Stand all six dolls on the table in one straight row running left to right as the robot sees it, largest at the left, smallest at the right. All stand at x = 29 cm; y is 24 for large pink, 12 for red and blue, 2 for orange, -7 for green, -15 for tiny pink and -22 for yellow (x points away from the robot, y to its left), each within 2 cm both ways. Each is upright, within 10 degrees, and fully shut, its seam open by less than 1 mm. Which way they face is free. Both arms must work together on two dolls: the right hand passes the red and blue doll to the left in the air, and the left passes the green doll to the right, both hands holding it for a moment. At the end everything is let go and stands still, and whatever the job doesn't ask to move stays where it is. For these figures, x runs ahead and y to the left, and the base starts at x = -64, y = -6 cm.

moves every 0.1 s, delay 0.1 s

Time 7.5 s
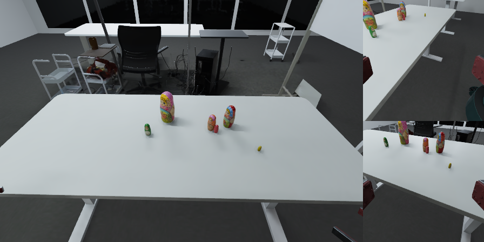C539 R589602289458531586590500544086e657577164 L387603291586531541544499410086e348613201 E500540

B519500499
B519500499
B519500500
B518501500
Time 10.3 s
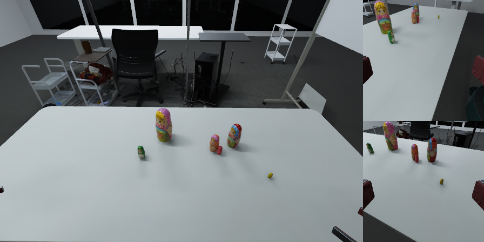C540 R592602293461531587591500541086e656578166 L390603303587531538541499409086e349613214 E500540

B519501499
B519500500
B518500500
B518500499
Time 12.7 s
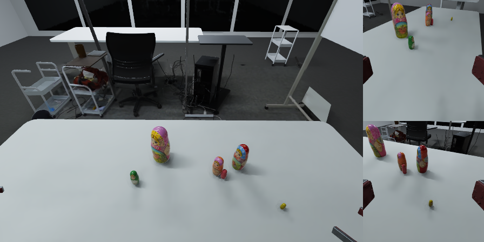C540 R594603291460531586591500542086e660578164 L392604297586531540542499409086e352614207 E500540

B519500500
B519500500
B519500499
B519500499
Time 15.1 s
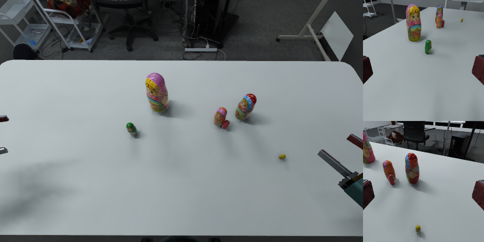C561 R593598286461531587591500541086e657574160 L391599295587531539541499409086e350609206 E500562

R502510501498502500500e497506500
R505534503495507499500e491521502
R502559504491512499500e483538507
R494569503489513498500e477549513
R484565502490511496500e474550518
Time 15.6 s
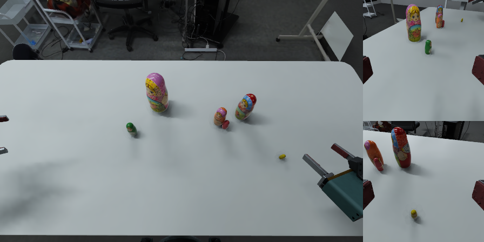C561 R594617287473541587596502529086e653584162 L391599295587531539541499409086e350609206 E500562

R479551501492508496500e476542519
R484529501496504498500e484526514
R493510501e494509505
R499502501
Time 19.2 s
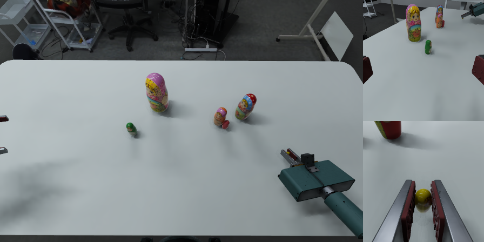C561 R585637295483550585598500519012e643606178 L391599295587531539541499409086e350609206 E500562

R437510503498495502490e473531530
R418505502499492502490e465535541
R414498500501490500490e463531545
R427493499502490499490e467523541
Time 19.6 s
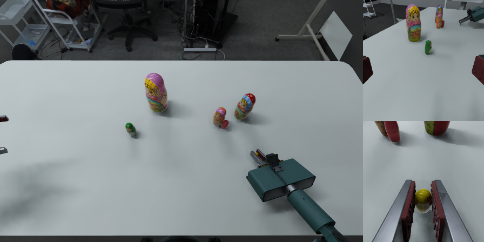C561 R558641295475552582596502528012e632616190 L391599295587531539541499409086e350609205 E500562

R454493499502493499490e479512527
R482496499e492504511
R497499501
hold
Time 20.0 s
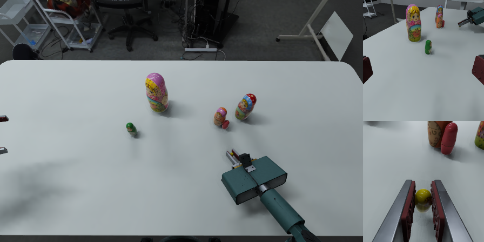C561 R541639295469550581593501536012e624622200 L391599294587531539541499409086e350609205 E500562

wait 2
R501506500
R501512499
R501510499
R500506500
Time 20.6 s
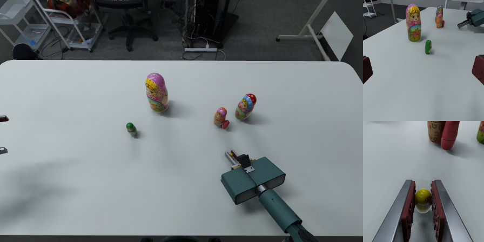C561 R541642295469550581593500536012e625622200 L391599295587531539541499409086e350609205 E500562

R500506501
R500504500500500500523
R500501500500500500523
R500500500500500500514
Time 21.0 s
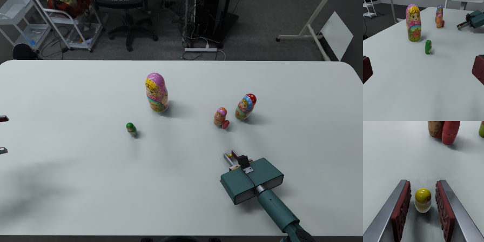C561 R541643295469550581593500536027e625622199 L391599295587531539541499409086e350609205 E500562

hold
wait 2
R501494498
R501488497
R501487497
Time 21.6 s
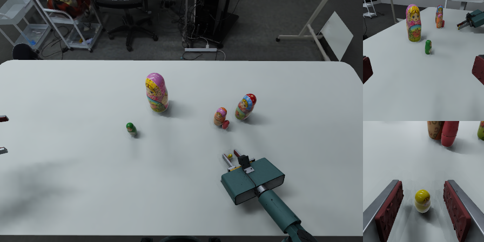C561 R541642295469550581593500536034e625622199 L391599295587531539541499409086e350609205 E500562

R501487497
R501488497
R501488496
R501487496
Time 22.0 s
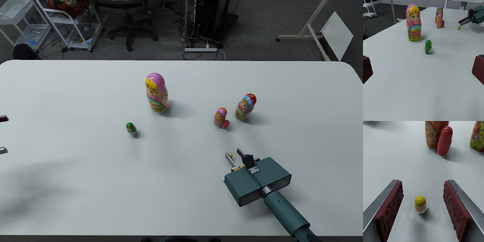C561 R542636294469550581593500536034e625622199 L391599295587531539541499409086e350609205 E500562

R501487496
R502487497
R501488497
R500493498
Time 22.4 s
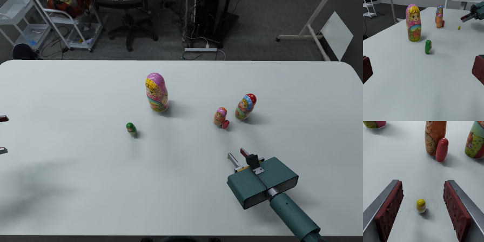C561 R543631292469550581593500536034e624622199 L391599295587531539541499409086e350609205 E500562

hold
hold
hold
R484504499500496500500e494502502
R441510495501486502500e477508509
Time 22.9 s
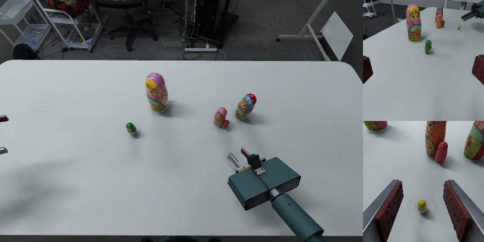C561 R542630291468550581593500537034e622623200 L391599295587531539541499409086e350609206 E500562

R394511487504475504500e457513517
R368505476506468506500e445512522
R368496468507468507500e443507523
R391489467508474507500e450503520
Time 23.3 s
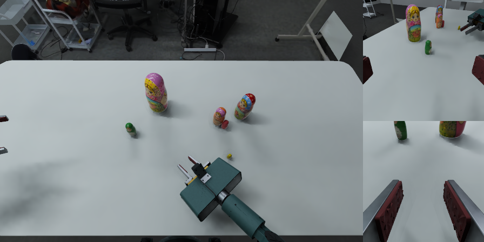C561 R496634284437543565572501570034e605627206 L391599294587531539541499409086e350609205 E500562

R433488477506484506500e468500512
R475494491502494502500e488500505
R496499499
hold
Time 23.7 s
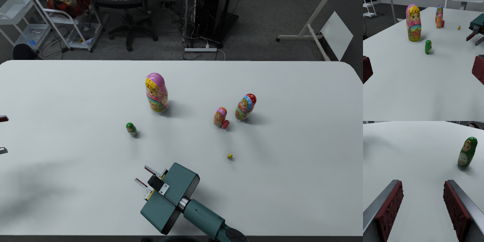C561 R471630276422534553556500583034e592627211 L391599294587531539541499409086e350609206 E500562

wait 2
L501502502e502502501
L507508509500501498500e505505507
L516516518499502495500e510509515
L526523525498504494500e514512523
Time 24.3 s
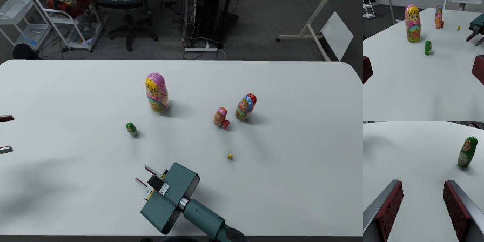C561 R471630276422535553556500583034e592627211 L394601297588529537540498408086e352611208 E500562

L537528529499507495500e517512531
L549529530500509495500e521512536
L560529528500511496500e524511540
L568527524500513499500e525507542
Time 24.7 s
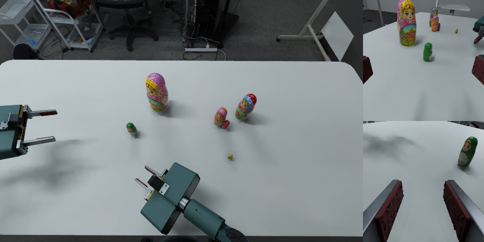C561 R471630276422535553556500583034e592627211 L412614309594523526529494404086e360615221 E500562

L571522519501514501500e525504542
L567517512503514502500e524501538
L559513507504512502500e521499532
L545509503503510502500e516498524
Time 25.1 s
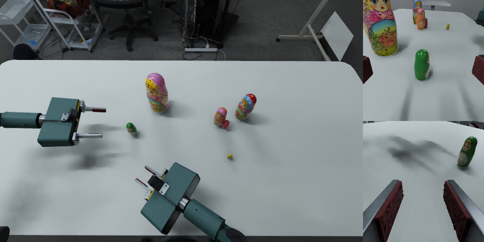C561 R471630276422535553556500583034e593627211 L441624315597524508509496400086e370617237 E500562

L526505501502506502500e510498515
L509501501e504499505
hold
hold
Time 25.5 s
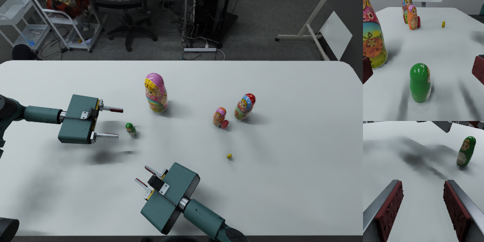C561 R471630276422535553556500583034e592627211 L450626316597526501501499400086e374617243 E500562

hold
hold
L504505500500500500472
L508509501500500500472
L509510501500500500486
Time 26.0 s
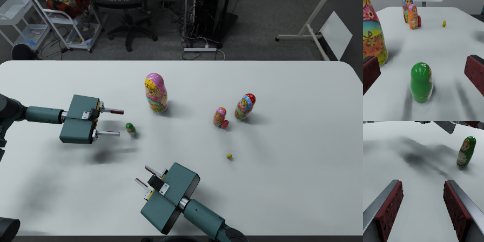C561 R471630276422535553556500583034e592627211 L451627316597526501502499400067e375617243 E500562

L508510501
L508509501
L507507501
L506506501
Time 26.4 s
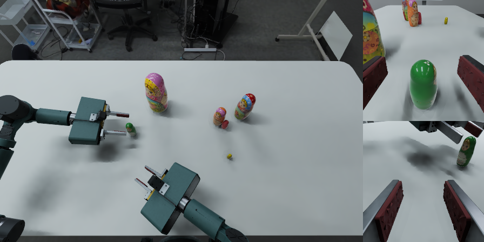C561 R471630276422535553556500583034e592627211 L455631317597526501502499400060e377618243 E500562

L506507500
L505506500
L504504501
L504504501
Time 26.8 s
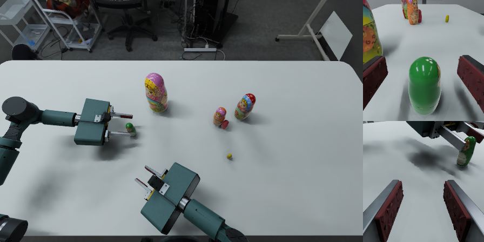C561 R471630276422535553556500583034e592627211 L457633317597526501502500400060e379618244 E500562

L502502500500500500460
L501501499500500500460
L500500500500500500460
L500500500500500500474
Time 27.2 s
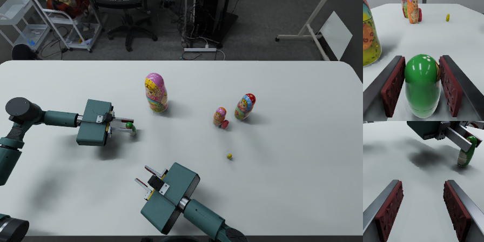C561 R471630276422535553556500583034e592627211 L458634317597526501502499400027e380619244 E500562

L500500500500500500475
L500500500500500500475
L500500500500500500475
L500497500
L500494500
L500490500
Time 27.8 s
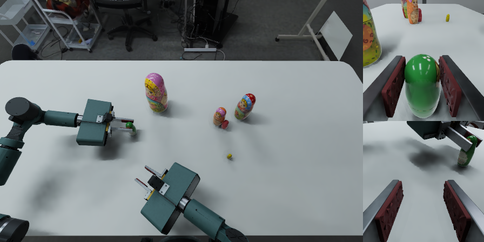C561 R471630276422535553556500583034e592627211 L458634317597526501502499400026e379619244 E500562

L500487500
L500487500
L500493500
L499498500
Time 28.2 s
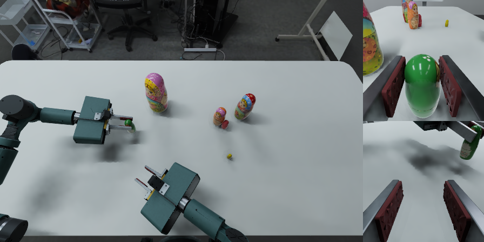C561 R471630276422535553556500583034e592627211 L458629317597526501502499400026e379618244 E500562

hold
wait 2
L508497480501506500490e493500497
L522490431502519501490e477498489
L528485390500529500490e467495483
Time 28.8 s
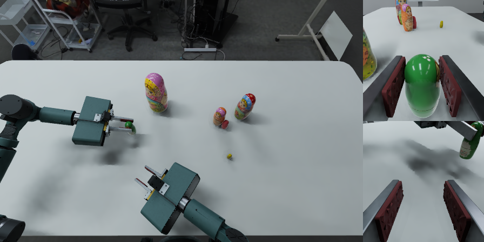C561 R471630276422535553556500583034e592627211 L461627309596526494493501400026e376618243 E500562

L519488403498525499490e473495487
L506496457498510500490e489498494
L500501492
hold
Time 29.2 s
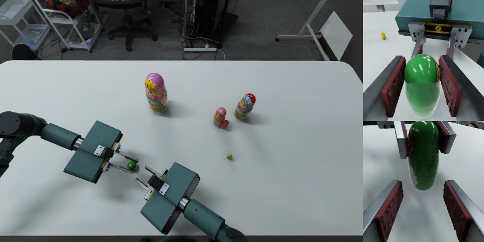C561 R471630276422535553556500583034e592627211 L468623279591525468467499406026e368617239 E500562

hold
hold
R496500502500500500524
R493501504500500500524
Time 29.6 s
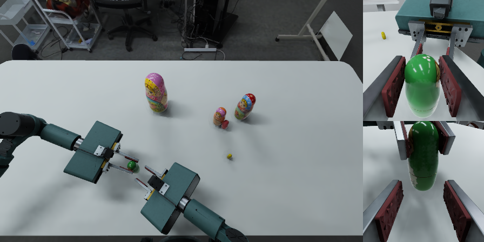C561 R471630276422535553556500583042e592627212 L468623279591526468467499406026e367617239 E500562

R493501504500500500510
R494501504
R495500503
R495500503
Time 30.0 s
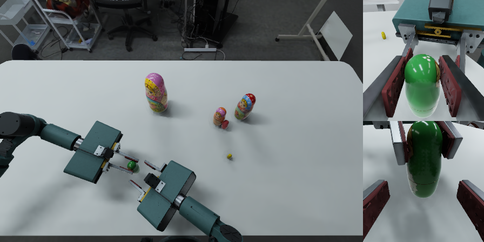C561 R468631278423535553556499583058e590627213 L468623279591526468467499406026e367617239 E500562

R495500503
R496500502
R496501502
R497501502
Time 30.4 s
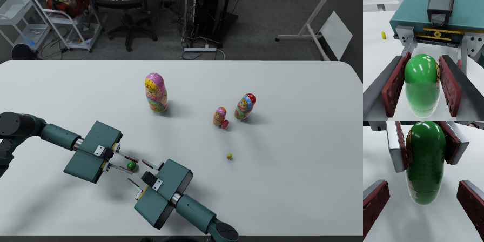C561 R466631279423535553556499583058e588627214 L468623279591526468467499406026e367617239 E500562

R497500502
R497500502
R498500501
R498500501
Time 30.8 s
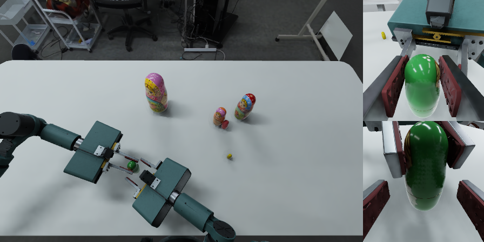C561 R465631280423535553556499583058e587626215 L468623279591526468467499406026e367617239 E500562

R498500501
R498500501
R498500501
R498500501
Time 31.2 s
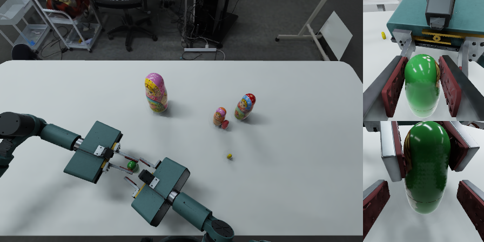C561 R465632280423535553556499583058e586626215 L468623279591526468467499406026e367617239 E500562

R498501502
R498501502
R498500501
R497500501
